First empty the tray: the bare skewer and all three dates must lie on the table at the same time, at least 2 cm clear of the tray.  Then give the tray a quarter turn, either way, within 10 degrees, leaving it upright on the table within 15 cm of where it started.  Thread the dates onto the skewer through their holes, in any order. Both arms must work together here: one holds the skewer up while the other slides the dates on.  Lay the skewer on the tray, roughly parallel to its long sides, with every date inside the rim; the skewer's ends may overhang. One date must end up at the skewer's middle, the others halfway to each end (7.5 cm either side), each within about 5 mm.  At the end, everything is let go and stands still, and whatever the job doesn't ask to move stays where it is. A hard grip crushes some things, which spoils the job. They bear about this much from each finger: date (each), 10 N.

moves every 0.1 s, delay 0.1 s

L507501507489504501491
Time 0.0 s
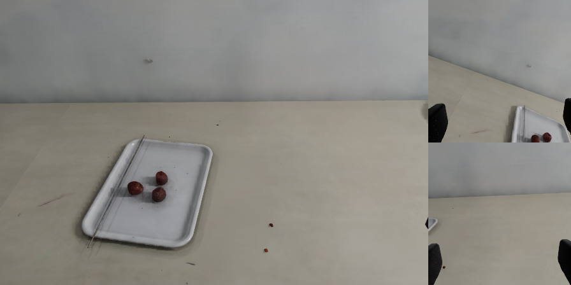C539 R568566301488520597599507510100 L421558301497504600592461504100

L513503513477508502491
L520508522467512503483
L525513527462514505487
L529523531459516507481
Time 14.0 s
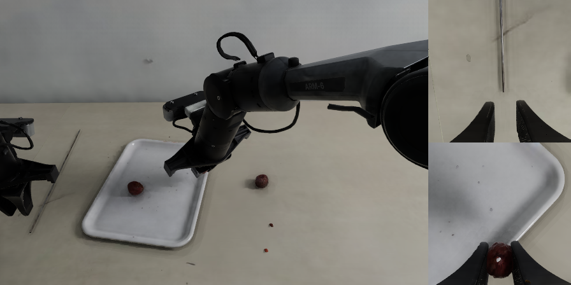C539 R498606359478592532582500557018 L424604336500600501600500504020

R568502479502511501500
R566503474502511501500
R557509474502509501500
R548514475503508501500
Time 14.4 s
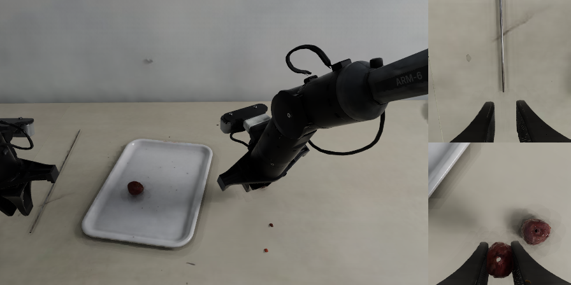C539 R518607352481592533588500548018 L424604336500600501600500504020

R529518486503505501500
R514520495502503501500
R504513502502501501500
R502510502
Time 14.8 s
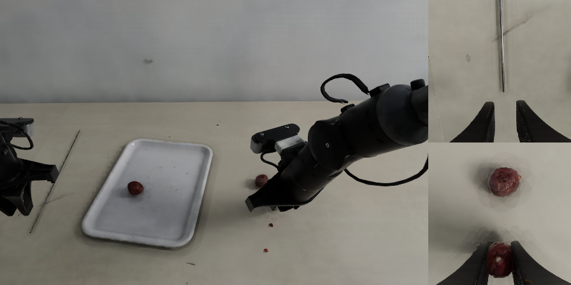C539 R530613345483592536591500542018 L424604336500600501600500504020

R503507500500501501525
R503504499500501500525
R500486499500499500514
R496469499500497499500
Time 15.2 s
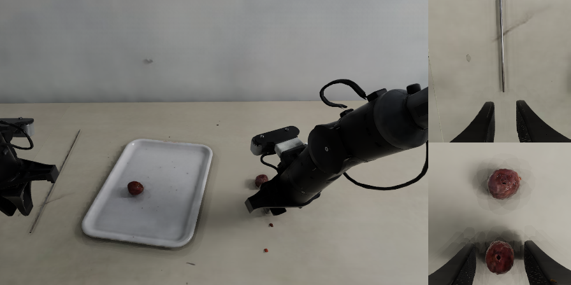C539 R530614346482591537591500542042 L424604336500600501600500504020

R472468512500489498500
R449473527500481497500
R429484530500474497500
R423495524498471497500
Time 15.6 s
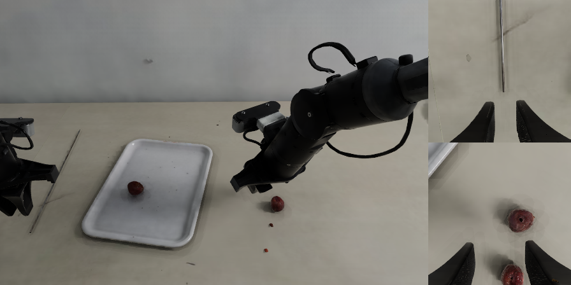C539 R520604352479591536584498554043 L424604336500600501600500504020

R420501513497468498500
R419502506497467498500
R418503495498465500500
R418503487499463501500
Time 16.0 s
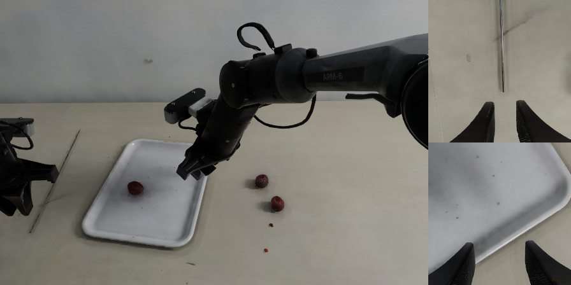C539 R493604359470592525561498580043 L424604336500600501600500504020

R430503481499466501500
R443503478499471501500
R468503484499482501500
R486502490499491500500
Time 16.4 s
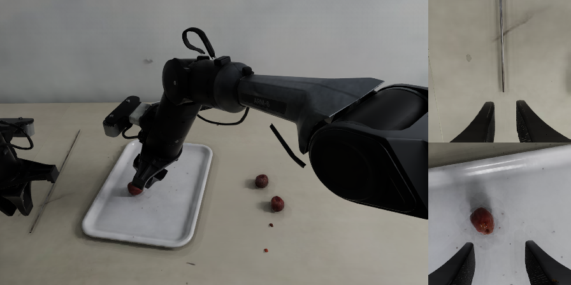C539 R472604356461591514531499595043 L424604336500600501600500504020

R496501496499497500500
hold
hold
hold
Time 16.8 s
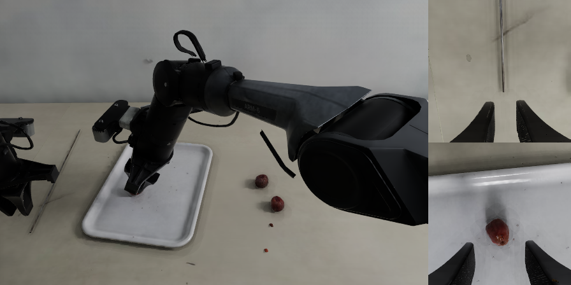C539 R468605353460591510524499597043 L424604336500600501600500504020

hold
hold
hold
hold
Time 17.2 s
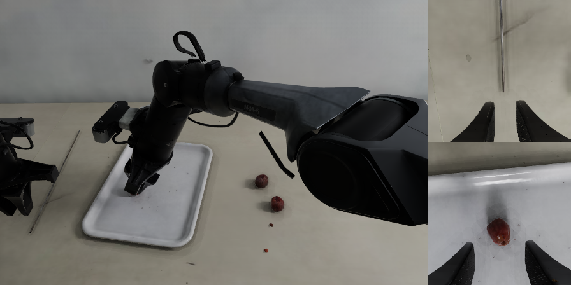C539 R468605353460591510523500597043 L424604336500600501600500504020

R494507502500498500495
R489515503500496500495
R486519503500496500495
R486520501500496499495
R489516500500498500495
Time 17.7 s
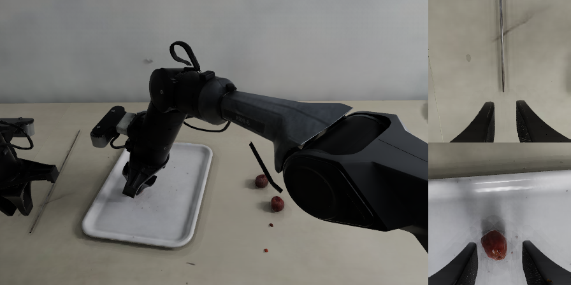C539 R465610355460591509521500598037 L424604336500600501600500504020

R492512498500498500495
R497507497500499500495
R500502498500499500495
R500500498501500500495
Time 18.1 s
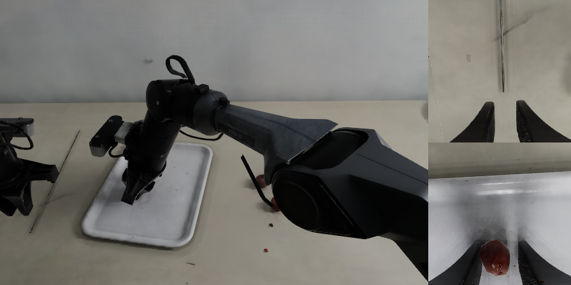C539 R463614355460591507519501598030 L424604336500600501600500504020

R499499499501500500495
R498497500501500501495
R498497499501500501495
R503480501504500503495
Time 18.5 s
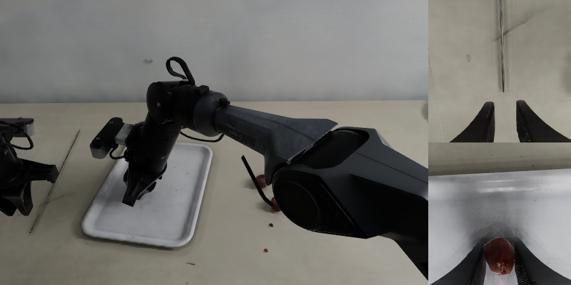C539 R464614355460591507519501598024 L424604336500600501600500504020

R507462502506499505495
R532465507506496503495
R555476512504494500495
R576492511502493498495
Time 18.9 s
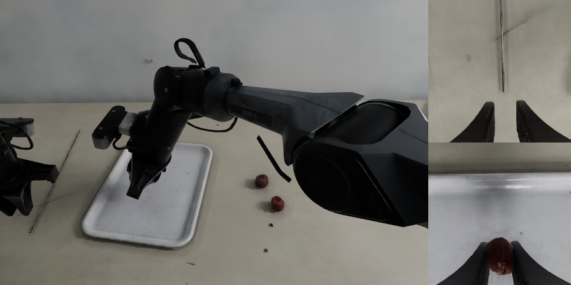C539 R469606353458590508515498599018 L424604336500600501600500504020

R584502507500493496500
R583504496500492497500 L520505511501509500489
R579502488500492498509 L541509521503518500489
R576502479500492499500 L554512525504523500486
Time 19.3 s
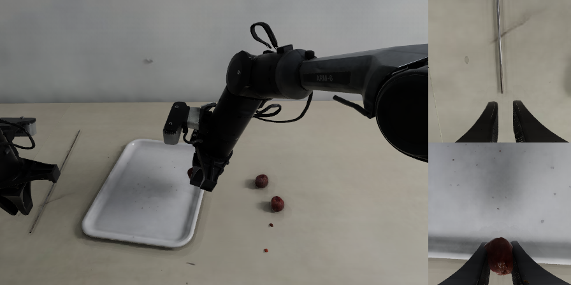C539 R496606354461592503507499600017 L426604337500600502600500500012

R574502473500492500500 L556514523505524499491
R571503465500493500500 L537510516504515499500
R568504459500493501500 L519506509502508499500
R558509458500494501500 L508503505
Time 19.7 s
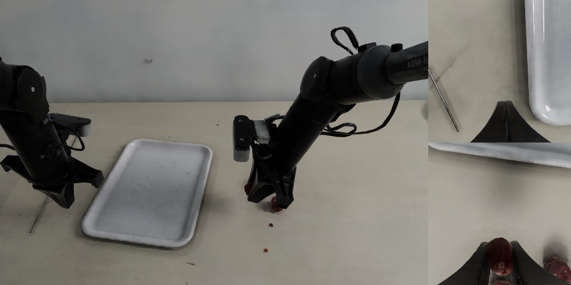C539 R521607343461592498498501600017 L441607342501600505597500477000

R549514458500494501500 L504502504
R529520473501497501500 L503502503
R514524486 L503502503
R505518497 L502502502
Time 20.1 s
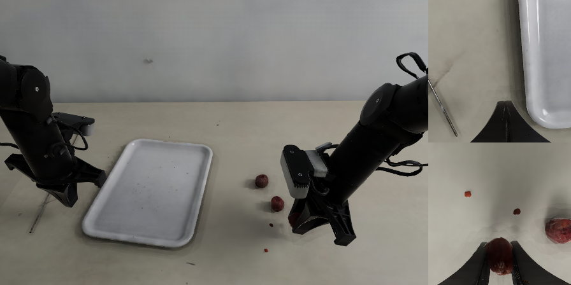C539 R535611331460592496493501600017 L441608343501600505597500476000

R502513499 L502501502
R502508498498500500520
R502505497498500500520
R504489500497502499509
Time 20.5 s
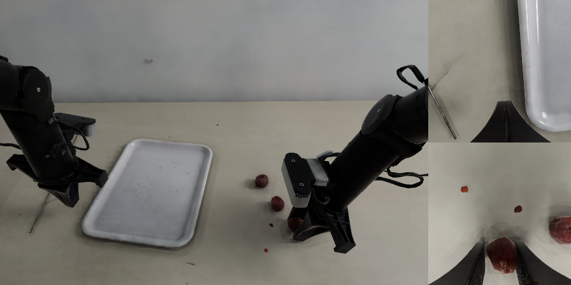C539 R535614331459591498492498600030 L442608343501600505597500476000

R505473503496504499500
R497472515493512496495
R488479525491519493495
R478491531490525490495
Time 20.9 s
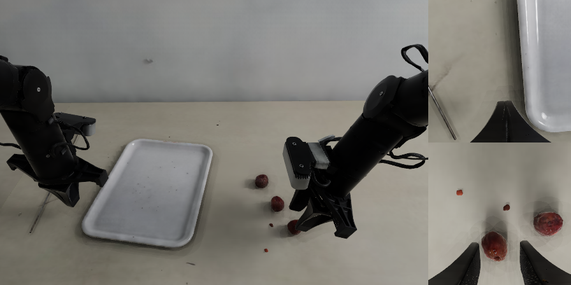C539 R535607335461592498499501600033 L442608343501600505597500476000

R472501531489528489495
R469506530490530489495
R468506530492532489495
R466505529495534491495
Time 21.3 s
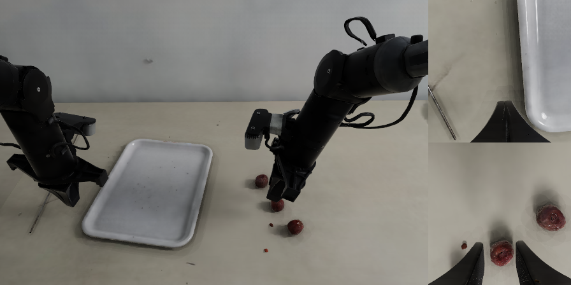C539 R526606347472596501530508595026 L442608343501600505597500476000

R464505528497535491495
R463504526499536493495
R462503524501536494495
R468503519502532495495
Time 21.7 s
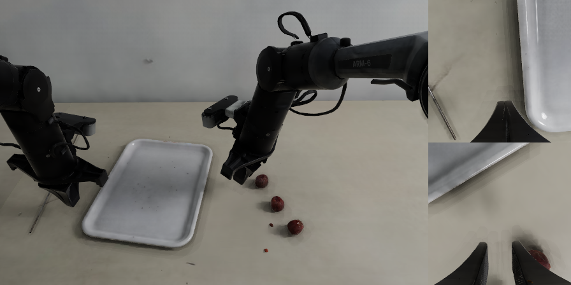C539 R513607357481598509564505577019 L442608343501600505597500476000

R473502515503527497495
R485503509501517497495
R495503504500509498495
R500503501500503498495
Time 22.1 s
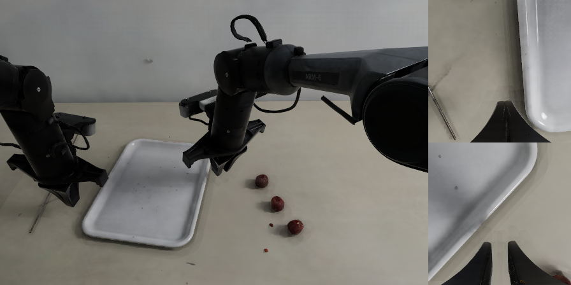C539 R504607362488598515582501557013 L442608343501600505597500476000

R502503500500501498495
R503502501500501498495
R503502501500501499495
R502502501
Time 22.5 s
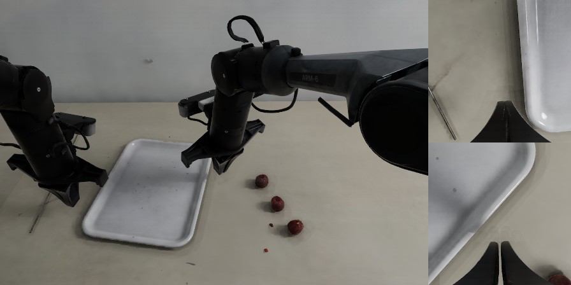C539 R504607362489598516583501556001 L442608343501600505597500476000

hold
hold
hold
hold
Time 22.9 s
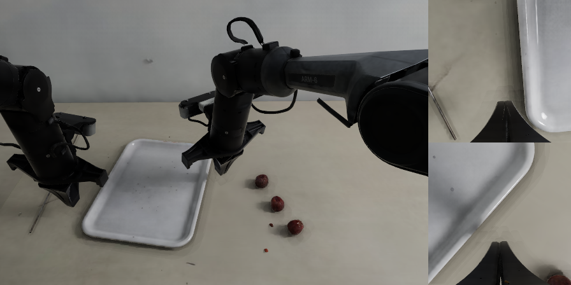C539 R504608362489598516583500555000 L442608343501600505597500476000

hold
R498510501 L500510499
R496519501 L501520499
R493522502 L504523498
R490521503 L506523495
R486511510503499502500 L507515487
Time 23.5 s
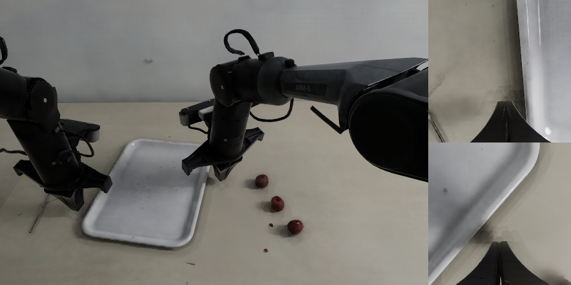C539 R504613362490598514584500555000 L443613344502600506597500475000

R482503518506499504500 L507508481499501500500
R480497523508499505500 L507504476499502501500
R479496523509499506500 L508500476500503500500
R478497521509499506500 L510499478500504500500
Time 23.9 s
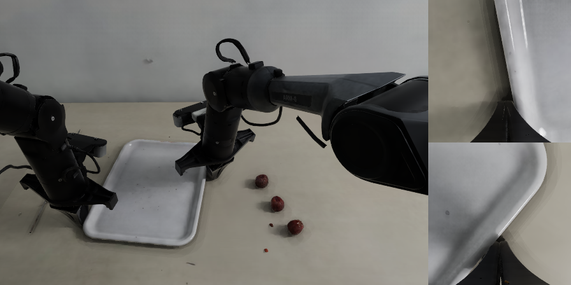C539 R500615366488598518583500555000 L445616340501600505596500473000

R476497520509499507500 L511499478500505500500
R473496518509498507500 L513499479500506500500
R472496516509498507500 L514498479501506500500
R471495514509497507500 L515498481501507500500
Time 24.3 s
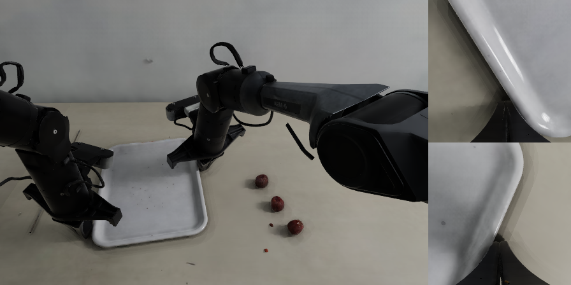C539 R494615373482595527583500556000 L449616332502600505594500467000

R470495512509497507500 L516498482501507500500
R485477512507499506500 L527498491500508500500
R500460512504501504500 L538498499500510500500
R528455517501511505507 L546498508501510500500
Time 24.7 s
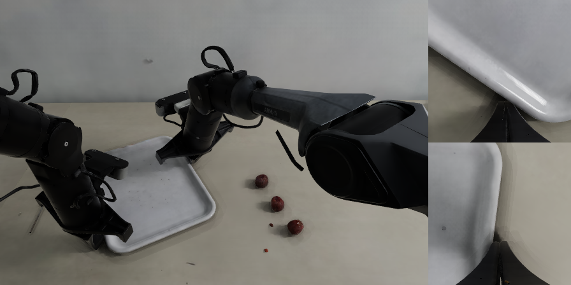C539 R488614377478592532582500557000 L455616328502600505591500459000

R551453522498521507507 L547498512500510500500
R571459526496531509508 L544499515499508501500
R582469523494536510505 L542499517499507501500
R584476516494538510505 L539499519499505501500
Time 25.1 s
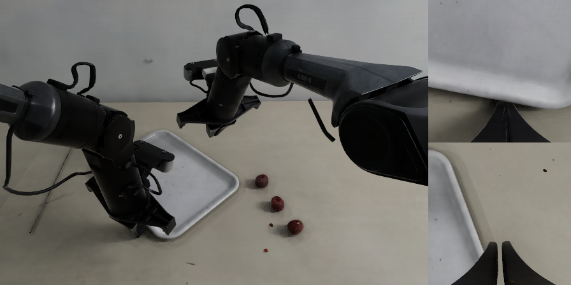C539 R504600384480591537593505537005 L473615333504600507585500447000

R582477511494538511500 L536498521499504502500
R581476504495538512507 L533498524500503501500
R581476500496539512505 L531498526501502500500
R578480489494542513508 L529498530503501499500
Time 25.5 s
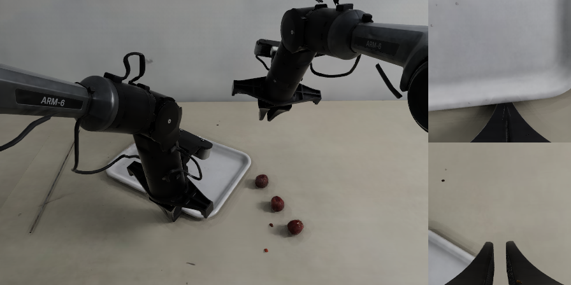C539 R528594388486592538599515500010 L486615340505600507582500443000

R573483481494545514506 L527497532504500498500
R553494466491545515510 L524496536506499496500
R534502455489545516508 L522496538507498496500
R502515444486540514510 L512497525505498497500
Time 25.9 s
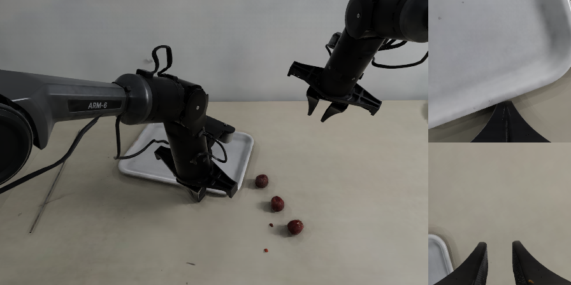C539 R555590380494594533580525446023 L498615353510599513581499442000

R478523438484534512507 L502498512
R461528434484526509509 L494483498
R453528434485520506506 L492466492
R455527432485517503508 L469462495499494502514
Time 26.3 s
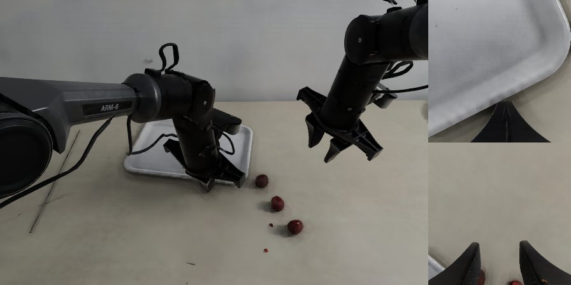C539 R551596362494598519553519418033 L501615357512598516582499442000

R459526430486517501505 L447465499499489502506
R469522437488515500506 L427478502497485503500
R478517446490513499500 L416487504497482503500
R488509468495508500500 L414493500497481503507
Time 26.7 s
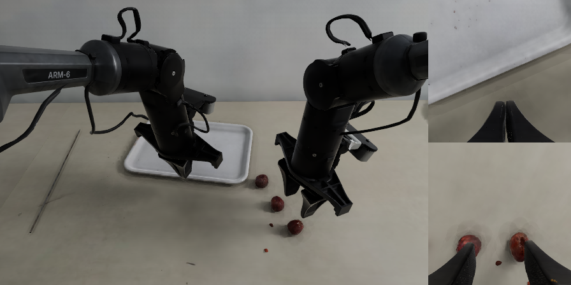C539 R537605339496600503538504407041 L490604356511598516586499448003

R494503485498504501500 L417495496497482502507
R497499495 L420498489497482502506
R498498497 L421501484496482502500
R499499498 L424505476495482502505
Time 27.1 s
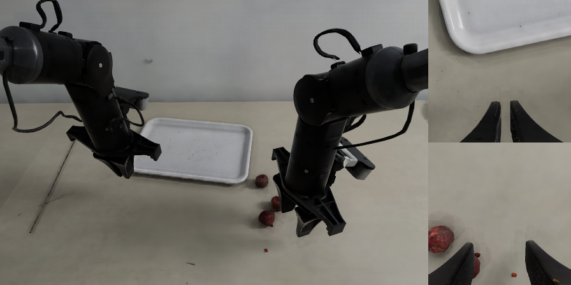C539 R535608332498600498532499405043 L463602355505599513594499467010

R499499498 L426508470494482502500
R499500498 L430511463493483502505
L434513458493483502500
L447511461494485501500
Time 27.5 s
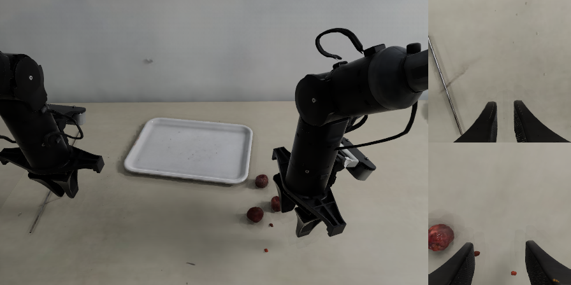C539 R535607331497600498532500405043 L437605344501600505599499489017

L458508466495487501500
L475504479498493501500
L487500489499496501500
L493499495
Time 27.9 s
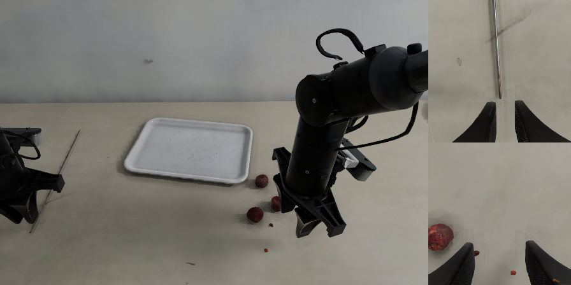C539 R534607331497600499531500405043 L425608335500600500600500502018

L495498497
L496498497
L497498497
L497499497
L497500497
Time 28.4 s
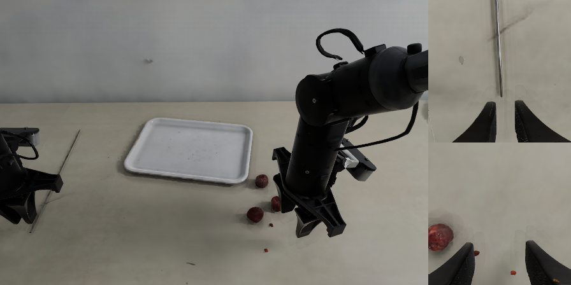C539 R534607331497600499531500405043 L424608335500600501600500502018

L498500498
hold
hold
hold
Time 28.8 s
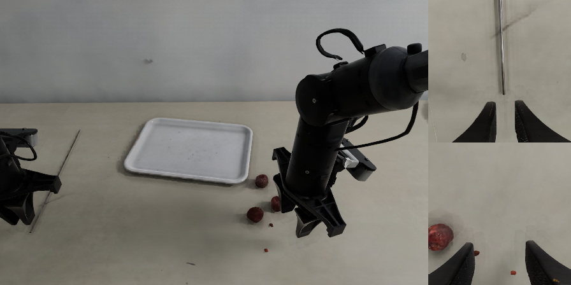C539 R534607331497600499531500405043 L424608334500600500600500503018

R482499508500494500500
R464498516500488500500
R454498519500484499500
R454501514499483499500
R472502506498489498500
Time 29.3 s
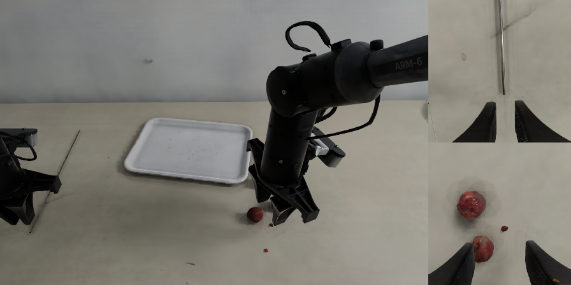C539 R525606336495600501540503408043 L424608334500600500600500503018

R488503501498494498500
R497503499498498498500
R500503499
R501502500
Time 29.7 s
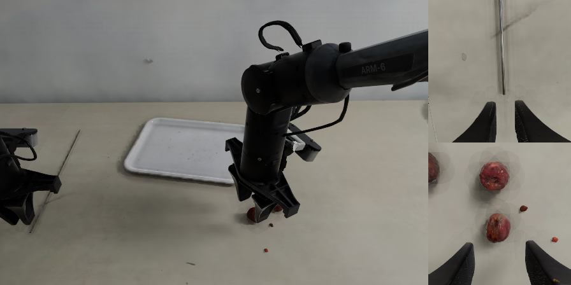C539 R518606338496600500548502412043 L424608334500600500600500503018

R501502500
R501502500
hold
hold
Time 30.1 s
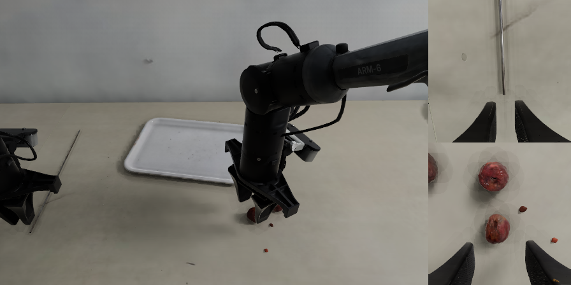C539 R518607338496600499548500412043 L424608334500600500600500503018

hold
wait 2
R501508501498496504495 L500509504
R502515503495493508495 L499517509
R502520504495492508495 L499522510
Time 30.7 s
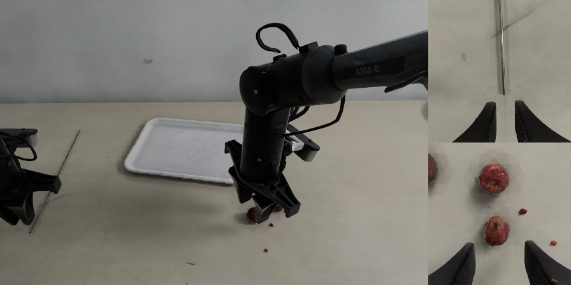C539 R519608338496600497551499414040 L424609334500600500600500503018

R502521504496495508495 L500523511
R500517504498497506495 L500519509
R500514503500499504495 L500516508
R500509500500501502495 L500511506
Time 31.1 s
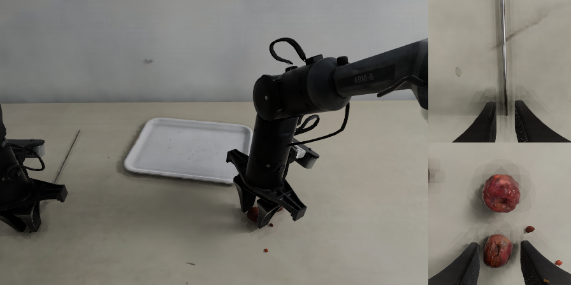C539 R519614339490599491558499418034 L424615336500600499600500503018

R500505499500502501495 L500507504
R500503499500502501495 L500504503
R500503499500502501495 L501504502
R500503499500502501495 L501504502
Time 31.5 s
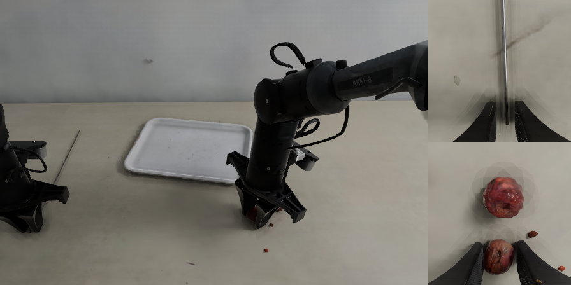C539 R519615339489599491558499419028 L423616337500600500600500503018

R500503499500502501495 L500504502
R500502499500502501495 L500503502
R500501500500501500495 L500503502
R500500500500501500495 L500503501
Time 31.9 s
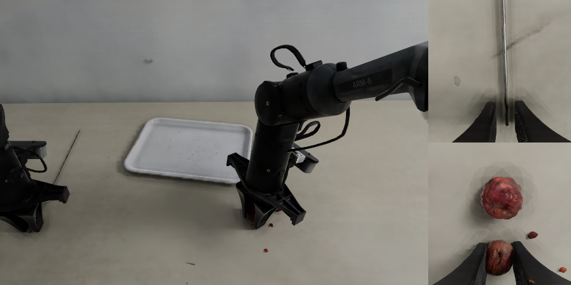C539 R519616339489599492557500418021 L423616337500600500600500503018

R500500500500500500495 L500503501
R500500500500500500495 L500503500
R500500500500500500495 L500503500
R500500500500500500495 L500503500
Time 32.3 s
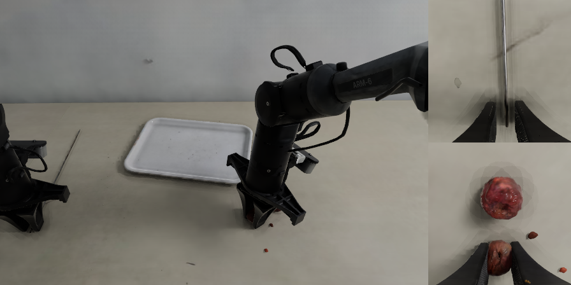C539 R519616339488599492557500418018 L423616337500600500600500503018

R500500500500500500509 L500503500
L500503500
L500503500
L500503500
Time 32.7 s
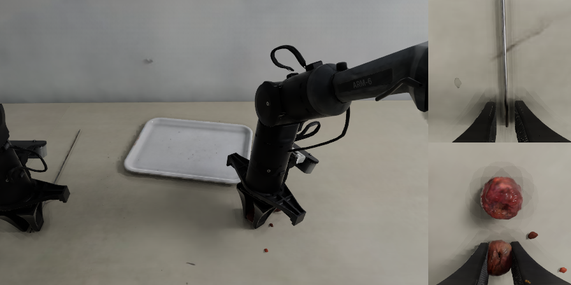C539 R519616339488599492557500418018 L423616337500600500600500503018

L500503500
R501484507503498500500 L500502500500500500483
R503467515506495499500 L500502500500500500483
R506468543519485497500 L500502498500500500495
R510474568529476495500 L500502497
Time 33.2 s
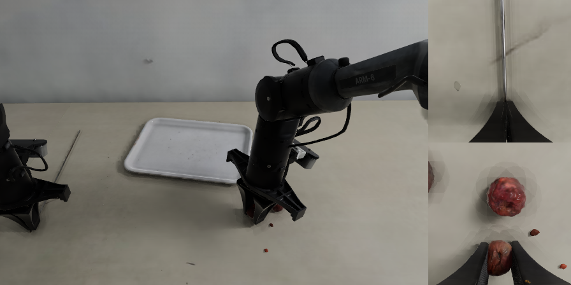C539 R519612341489599494559502419018 L424616338500600501600500503002

R511481582536469492500 L500502497
R510482588538466491500 L500502498
R506481585537465488500 L503485497499500499500
R504477582537465486500 L507468495499500497500
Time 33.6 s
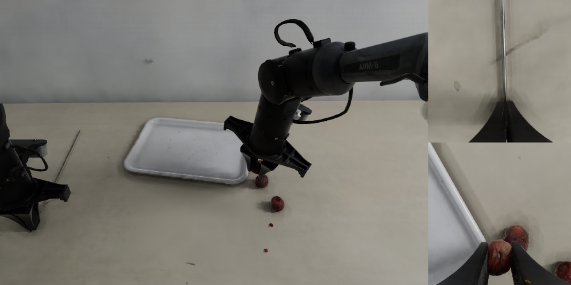C539 R523607364492596526581521446018 L424616338500600501600500503002

R500471577536465484500 L531459487499500489500
R498467573536465482500 L554452482500500481500
R494463567536466480500 L572453476501500474500
R492460562536466479500 L582455470500501471500
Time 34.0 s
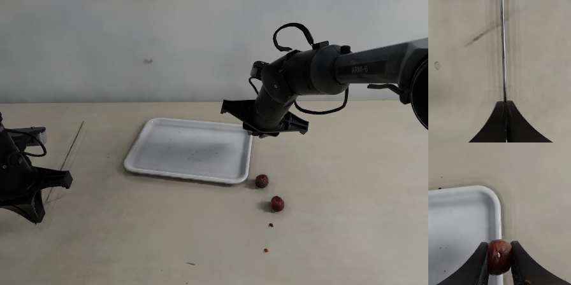C539 R524602388491582556598519489018 L432607335511599502599489505002

R488458555535466478500 L585456467499502468500
R486456550534467477500 L586455468499503466500
R483456543534468476500 L585454470499504463500
R480456537534468475500 L584452473500504462500
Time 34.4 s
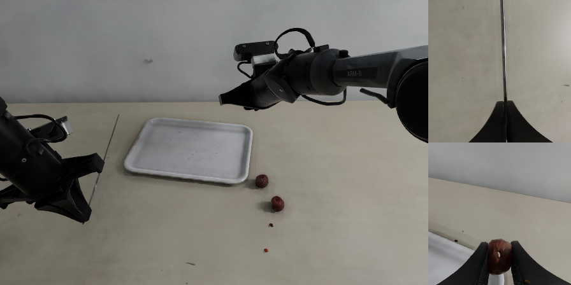C539 R521592405482561577596493528018 L458596327543590502590457505002

R478458530534469474500 L581448478501503461500
R476459525534469473500 L576444482502502460500
R475461519535470473500 L562446487503501465500
R474464513535470473500 L549450491504501470500
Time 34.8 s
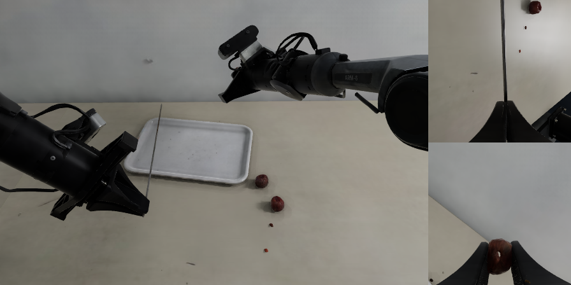C539 R515583414467541585575456550018 L481584322574567502567426506002

R474468507535471473500 L530462493504501480500
R473470502534472474500 L517473493503502488500
R474475496534472473500 L510480492503503493500
R474478492534472473500 L507483491502504495500
